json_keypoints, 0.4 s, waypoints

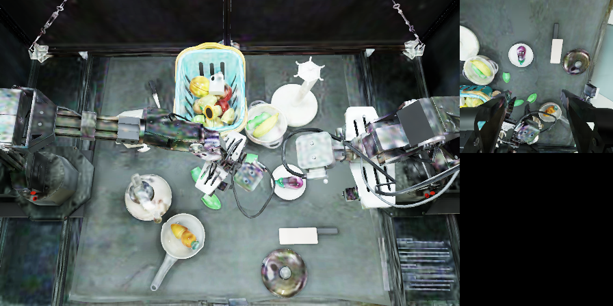R -62 -201 353, 0 9 -100, -100 -4 0, 61. L -11 -16 133, -15 -38 -91, 82 -56 10, 44. Camera -205 2 910, 31 -1 -95, -1 -100 1
{"right": {"points": [-62.3, -212.4, 472.8, -21.9, -199.5, 353.4, -103.0, -202.7, 353.2]}, "left": {"points": [7.8, 30.6, 242.3, 15.8, -33.5, 136.2, -37.3, 2.5, 130.1]}}

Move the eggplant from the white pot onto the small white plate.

{"left": {"points": [6.8, 58.8, 268.7, 15.2, -4.9, 162.3, -38.1, 31.0, 156.2]}}
